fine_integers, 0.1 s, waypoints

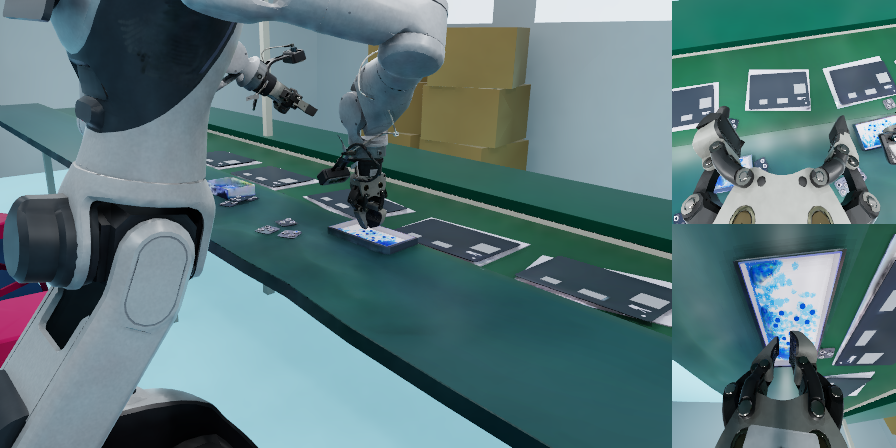R 384 -94 35, 0 0 -100, 100 0 0, 14. L 460 246 239, 82 -12 -56, -15 -99 -1, 121. Camera -422 -1025 428, 58 75 -30, 79 -61 0
38387,-9443,3458,-22213,-22204,67,1372,46016,24566,23877,27146,-2038,14405,12060

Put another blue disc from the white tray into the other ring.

39127,-10165,3385,-22274,-22169,46,1348,46016,24566,23877,27146,-2038,14405,12060
